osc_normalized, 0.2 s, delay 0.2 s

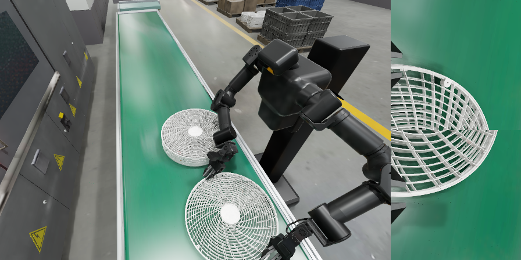R 443 141 52, 67 17 -72, 25 -97 0, 19. L 335 586 50, 68 17 -72, 25 -97 1, 18. Camera 655 615 973, -20 -66 -72, -95 30 0

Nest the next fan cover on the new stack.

[-0.001, 0.000, 0.073, 0.000, 0.000, 0.000, 0.65, 0.004, 0.001, 0.080, 0.000, 0.000, 0.000, 0.66]
